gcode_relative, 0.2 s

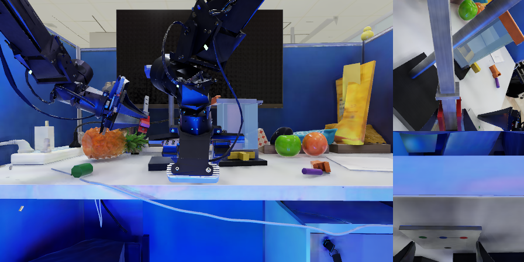R 412 -15 14, 52 -3 -85, 5 100 0, 51. L 522 120 118, 32 -88 -35, -51 -47 72, 17. Camera -38 -13 99, 100 0 -2, 0 -100 -1

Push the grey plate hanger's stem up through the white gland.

T1 G91 G1 X0.0 Y0.0 Z0.0 A0.0 B0.0 C0.0 S40.2
T2 G91 G1 X1.2 Y-10.0 Z-4.1 A0.0 B-7.3 C-3.6 S1.8
